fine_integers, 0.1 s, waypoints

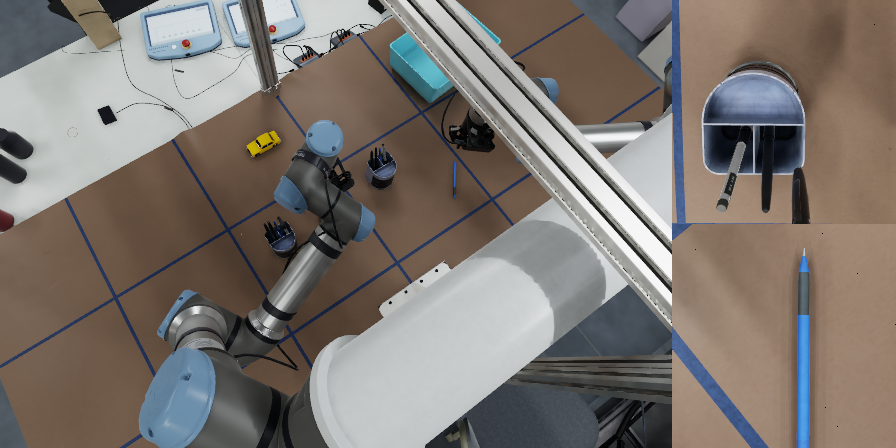R 377 -379 122, 0 0 -100, 65 76 0, 32. L 495 106 270, 20 2 -98, 2 100 3, 7. Camera 61 329 1361, 25 -17 -95, -56 -83 0
37720,-37853,12234,-10895,-29432,54,3153,49502,10612,27001,328,29364,384,728

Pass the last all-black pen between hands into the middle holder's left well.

37033,-37200,11042,-10868,-29480,54,3166,49527,10316,25551,305,29341,324,0
